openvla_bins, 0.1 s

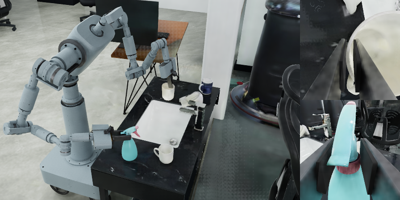R -112 177 1575, 96 -2 26, 23 56 -80, 30. L 142 -97 2099, 19 87 45, -54 48 -69, 8. Camera 1206, 0 -83 -56

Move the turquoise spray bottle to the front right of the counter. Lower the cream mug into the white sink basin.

117 128 127 128 116 120 0 121 141 111 128 128 128 0
